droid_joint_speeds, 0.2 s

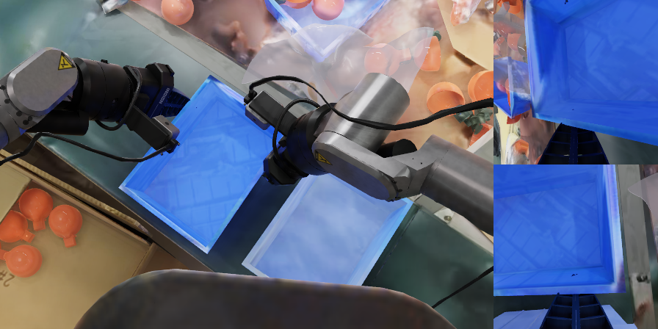R joints -56 -38 65 -86 118 -57 93, 402 -40 75, 16 34 -93, 81 -58 -7, 0. L joints -50 42 -57 -53 -63 -42 55, 488 116 78, 25 -64 -72, -63 45 -62, 0. Camera 119 -17 932, 30 3 -95, 8 -100 0

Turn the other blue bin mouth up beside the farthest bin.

[0.19, 0.21, 0.03, 0.23, 0.41, 0.14, 0.01, 1.00, 0.27, -0.45, 0.48, 0.75, 0.32, -0.09, 1.16, 1.00]
